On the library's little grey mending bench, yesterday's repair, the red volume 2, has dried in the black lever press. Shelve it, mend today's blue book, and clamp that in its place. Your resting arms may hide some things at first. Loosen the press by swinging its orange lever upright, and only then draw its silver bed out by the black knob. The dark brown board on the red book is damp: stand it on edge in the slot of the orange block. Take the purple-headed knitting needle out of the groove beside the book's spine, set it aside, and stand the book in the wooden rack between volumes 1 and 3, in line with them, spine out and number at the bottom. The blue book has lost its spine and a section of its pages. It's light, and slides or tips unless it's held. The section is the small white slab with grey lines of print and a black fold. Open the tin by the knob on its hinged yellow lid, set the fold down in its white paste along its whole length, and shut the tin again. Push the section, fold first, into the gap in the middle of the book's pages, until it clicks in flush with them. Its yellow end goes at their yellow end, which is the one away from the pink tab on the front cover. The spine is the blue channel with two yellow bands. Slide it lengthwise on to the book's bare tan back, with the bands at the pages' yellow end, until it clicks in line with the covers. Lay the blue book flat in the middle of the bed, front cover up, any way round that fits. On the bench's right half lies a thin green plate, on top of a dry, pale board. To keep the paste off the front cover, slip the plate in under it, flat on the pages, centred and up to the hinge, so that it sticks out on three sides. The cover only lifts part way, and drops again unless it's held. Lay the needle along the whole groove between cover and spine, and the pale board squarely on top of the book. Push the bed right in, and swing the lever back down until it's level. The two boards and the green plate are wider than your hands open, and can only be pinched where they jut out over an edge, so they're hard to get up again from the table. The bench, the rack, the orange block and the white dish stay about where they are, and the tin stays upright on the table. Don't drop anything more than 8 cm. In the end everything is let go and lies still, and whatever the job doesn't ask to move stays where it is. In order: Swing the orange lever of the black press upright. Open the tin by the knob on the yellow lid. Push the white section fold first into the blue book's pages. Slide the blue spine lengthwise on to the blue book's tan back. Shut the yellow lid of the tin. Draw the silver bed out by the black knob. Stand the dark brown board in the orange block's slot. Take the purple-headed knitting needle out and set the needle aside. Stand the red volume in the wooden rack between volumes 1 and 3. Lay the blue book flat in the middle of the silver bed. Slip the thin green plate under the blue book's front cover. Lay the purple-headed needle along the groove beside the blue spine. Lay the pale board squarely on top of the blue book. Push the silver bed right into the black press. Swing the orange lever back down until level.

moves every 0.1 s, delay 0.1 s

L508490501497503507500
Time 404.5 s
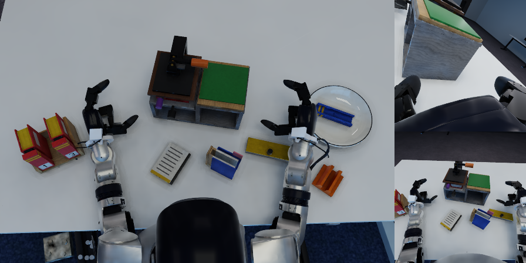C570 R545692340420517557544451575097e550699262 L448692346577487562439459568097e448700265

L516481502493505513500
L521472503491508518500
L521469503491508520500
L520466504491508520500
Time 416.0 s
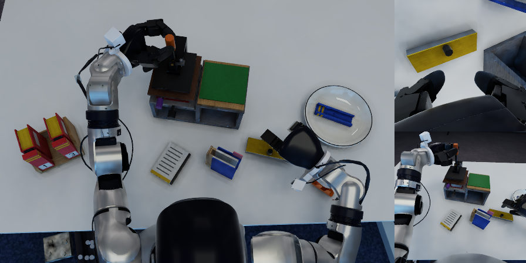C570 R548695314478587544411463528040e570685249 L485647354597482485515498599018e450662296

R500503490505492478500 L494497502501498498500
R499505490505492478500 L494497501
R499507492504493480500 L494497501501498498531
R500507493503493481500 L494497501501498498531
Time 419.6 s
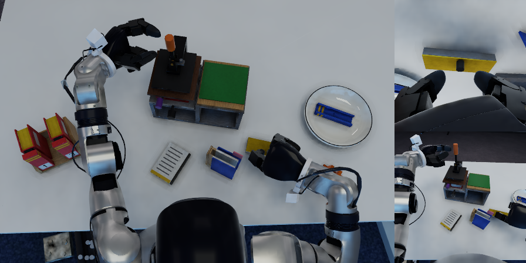C570 R547700309507586551400503509039e570684248 L475649356597481488512499599040e447660295

L500494498502502498500
L501493497503502498500
L502492497503502499500
L501491497503501499500
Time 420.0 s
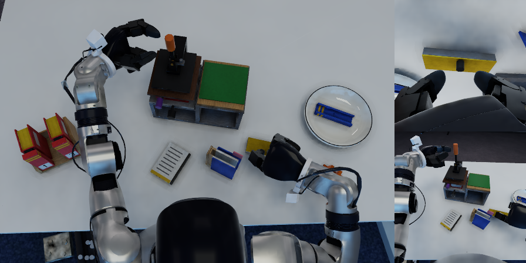C570 R547700309507586551400503509039e570684248 L475650357597480488512499599040e447660295

L501492497
L501492497502502499500
L501494498502502498500
L500494498
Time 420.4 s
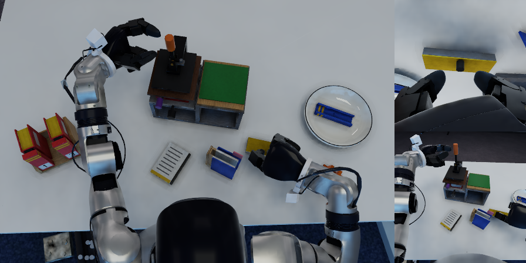C570 R547700309507586551400503509039e570684248 L475649356597480488512499599040e447660295

L501493497503501499500
L502493497502502499500
L502492497503502499500
L501494498
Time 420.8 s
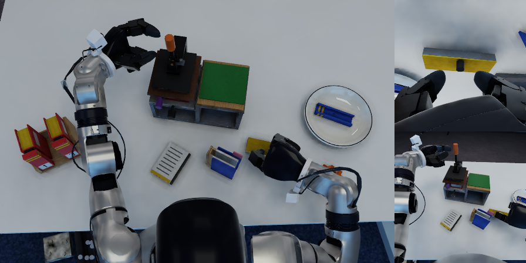C570 R547700309507586551400503509039e570684248 L475649357597480488512499599041e447660295

L501493497502502499500
L501493497
L502493497
L502492497503501499500
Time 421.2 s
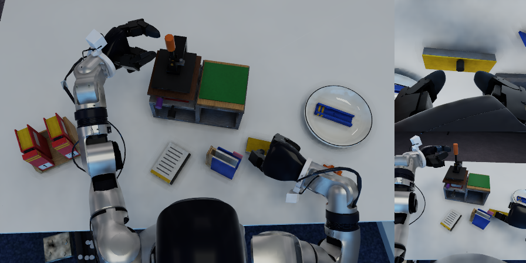C570 R547700309507586551400503509039e570684248 L475649357597480488512500599041e447660295

L502492497503501499500
L502492497503501499500
L501494497502502498500
L501494497502502498500
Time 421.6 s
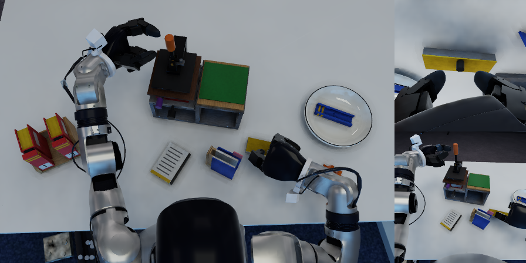C570 R547700309507586551400503509039e570684248 L475649356597481489511499599041e447660295

L501495498502502498500
R501505503 L501494498502502498500
R501510506500499500500 L501494498
R502513507 L502492497502502498500
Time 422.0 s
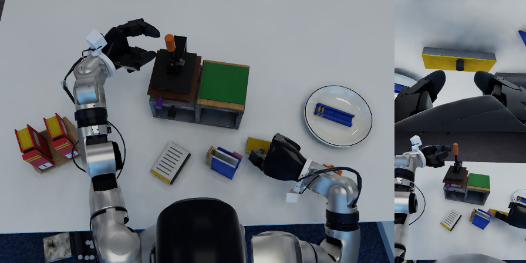C570 R547700310507586551400503509039e570684248 L475650357597480489511499599041e447660295

R501513506 L502492497502502499500
R501512504 L502492497502502499500
R500510504 L502492497503502499500
R501510505499499499500 L502492497503502499500
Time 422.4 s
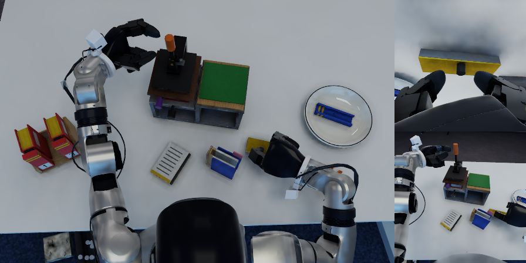C570 R548704312507586551400503508039e569686250 L475650357597480489511500599041e447660295

R500507504 L502492497503502499500
R500507503 L502492497502502499500
R500507502 L502492497502502499500
R499505502500499500495 L502492497502502499500
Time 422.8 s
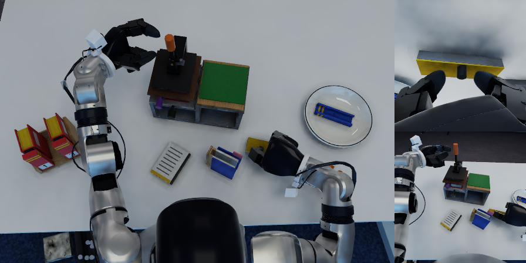C570 R548706313507586550400504507039e569686251 L475649357597480488512499599041e447660295

R499503501500499500495 L502493497502501499500
R499502501500499500489 L502493497503501499500
R499502500500500499489 L501493497503501499500
R499502500500500499489 L500496498
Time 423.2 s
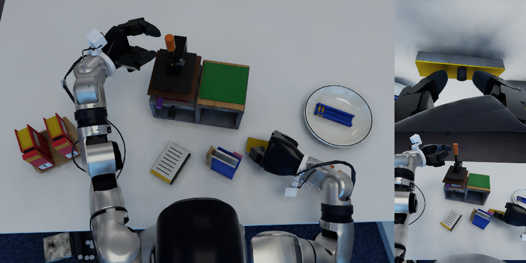C570 R548706313506586550400503507032e569686251 L475648356597481488512498599041e447660295

R499501500500500499489 L500497499
R498501500500499500489 L500497499
R498501500500499500489 L500497499
R498501500500499500490 L501496498
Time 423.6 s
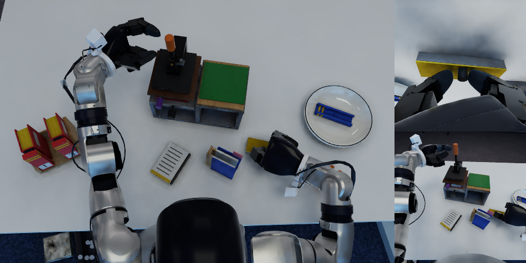C570 R548707313507586550400504508018e569686251 L475649356597480488512498599041e447660295

R498501500500499500492 L501496498
R499501500500499500494 L501496498
R499501500500499500495 L500496498
R499501500500499499495 L500496498
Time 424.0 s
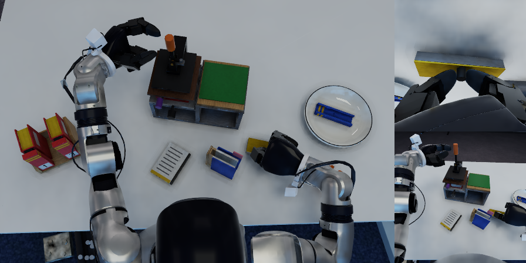C570 R548706313506586550400503507012e569686251 L475648356597480488512498599041e447660295

R499501500500499499495 L500497498
R499501500500499499505 L500497499
L500498499
hold
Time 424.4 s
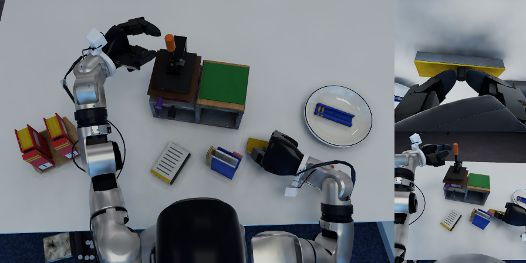C570 R548706313506586550400503507012e569686251 L475648356597480488512498599041e447660295

L500497499
L500497499
L500498499
L500498499
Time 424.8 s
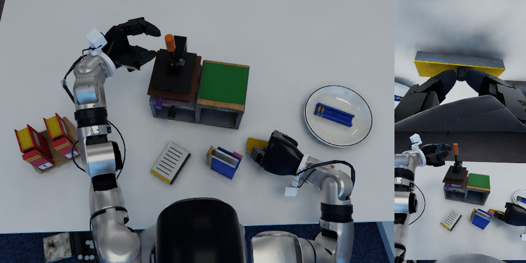C570 R548706314506586551400504507012e569686252 L475648356597480488512498599041e447660295

L500497499
L500497499
L500498499
L500498499
L500497499
L500498499
R499499500494506502500 L490500500503495501500
R498497501489511504500 L480502501506490504500
R497495501485515507500 L474499501510485506500
R498495501484515509500 L475495501513484507500
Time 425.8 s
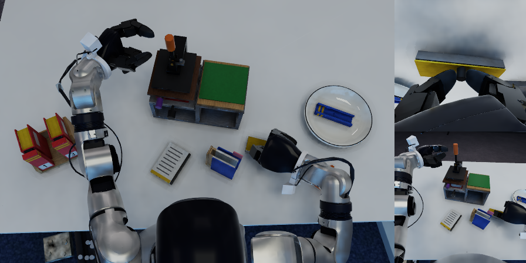C570 R548706314510590543401505514011e569686253 L471650357599484495504495600041e445663294

R498495502484516511500 L476493500515484508500
R498495503485516511500 L476493499516484508500
R498494503485517512500 L477494498517485509500
R499494503486516512500 L479494498518486509500
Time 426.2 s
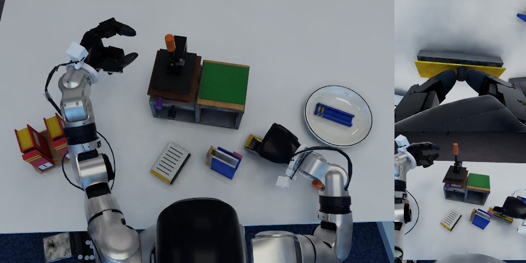C570 R547705314509597524405501531011e569685256 L462650357599494512487479597041e440669291

R500494503486517513500 L481494498519487510500
R500494504487517513500 L482495497519487511500
R501495504488517514500 L483496496519488512500
R501495505488516514500 L485496495519489512500
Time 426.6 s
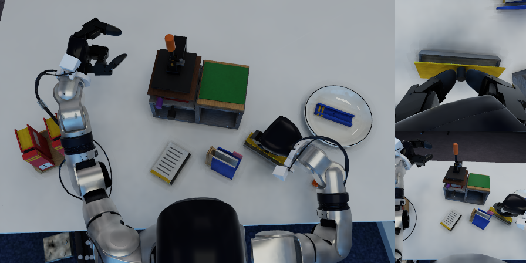C570 R546704314500600506413497549011e569685257 L456649357596502527476458588041e438674287

R502495505489517515500 L487497494519490513506
R501495504489517516500 L488497493519491513506
R502495504490517516500 L490498493519492514509
R503495503491517516500 L492499492518492514508
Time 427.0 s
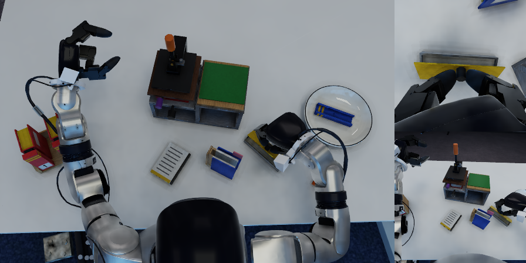C570 R546703314485599492424493564012e568686258 L451649355591511539476438574042e436677284

R504495503492517516500 L495501491518493515511
R505495503492517517500 L497502491518493515510
R504495502493517517500 L499502490518494516511
R505495502494517517500 L500503489518495517510
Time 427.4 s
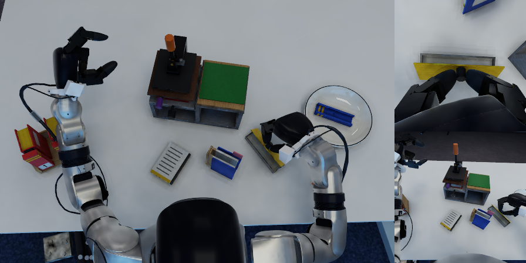C570 R546703314466593485439490579012e567687257 L450650353585517549483420558047e435680282

R505496501495517517500 L502504488517496517511
R505496501495516517500 L503506488517497517510
R505496500496516518500 L504508488516497518512
R505496500496517518500 L506508487516497518510
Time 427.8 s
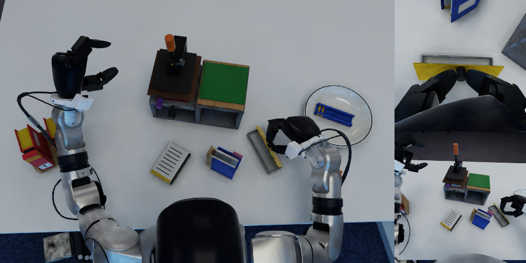C570 R547703314446583486457487589012e565690255 L451651349579524557499408540053e434682279

R505496499498517518500 L507510486515497518512
R505497499499517517500 L509510485515499518510
R505497499500516517500 L510511484514499519512
R505497499500516517500 L511512484514500519510
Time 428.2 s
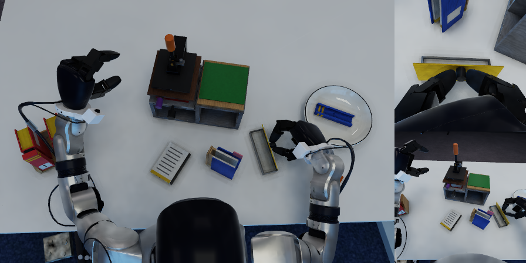C570 R547703313428569494478485596012e562693251 L454654345571530564519405524060e432683276

R505497498501516518500 L512513483513500519512
R505498497501517518500 L512514483513501520510
R504498497502516517500 L513515482512502520512
R504498496503516517500 L513516482512502520510
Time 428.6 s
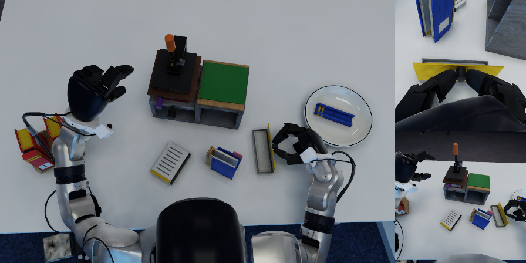C570 R548703312415553508500484599012e558696247 L459659339564537568542410509067e430684272

R503498498503511511500 L514518482511503520512
R502497499502506505500 L514519482510503520510
R502497501 L514520481509505521512
R502497501 L514521481508505521510
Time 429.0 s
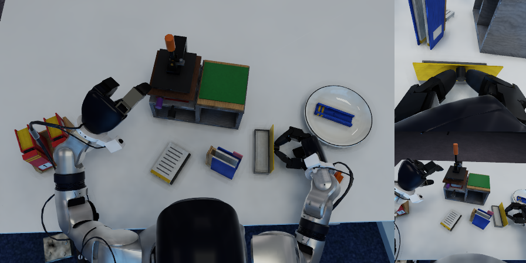C570 R548704311411542518512484598012e555699245 L466665333557544569564423496073e429685269

R501497501501501500527 L513522481507506521511
R501497501501501500527 L513523481506507520509
R501497501501501500520 L512524481504508520507
R501497500501500500514 L512525482503508520506
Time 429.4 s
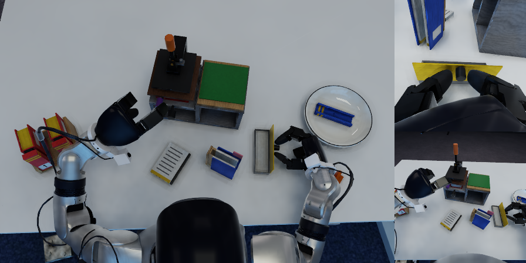C570 R548704311411542519513484598022e555699245 L472672326551552568581443483080e428685267

R501497500501500500510 L511526482502509520505
R501498500501500500508 L510527483501510520500
R500498500501500500507 L509527484499510520500
R500498500501500500506 L509527484498510519500
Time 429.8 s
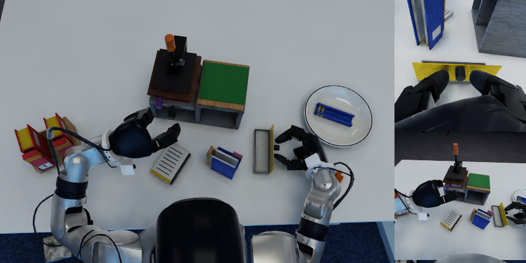C570 R548703311411542519513483598028e555698245 L477681320545563564589465471081e427684266

R505496499501500500505 L508527485496510519500
R510493497501500500505 L506528486495510519500
R517490495500500500505 L505528487494511519500
R520489494500500501505 L504527489493510517500
